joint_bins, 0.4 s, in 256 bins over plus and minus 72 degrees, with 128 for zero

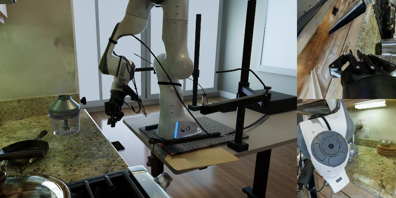R joints 1 -3 -50 -166 60 131 -47, 266 -101 13, 40 59 -70, 68 33 66, 26. Camera 538 982 416, -38 -89 -25, -92 39 0

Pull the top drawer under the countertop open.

118 161 147 130 179 103 104 74
